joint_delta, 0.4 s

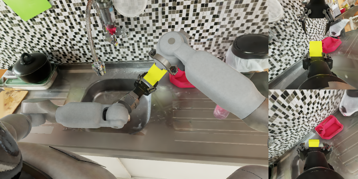R joints 14 56 -45 100 150 -4 71, 601 -24 170, 55 27 -79, -23 -86 -45, 101. L joints 30 -53 45 -106 -38 21 -54, 599 21 80, 97 -20 -13, -24 -86 -44, 67. Camera 60 -189 704, 53 34 -78, 39 -91 -13

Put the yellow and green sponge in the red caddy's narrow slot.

R503500491501508502496501 L500500500500500500500458
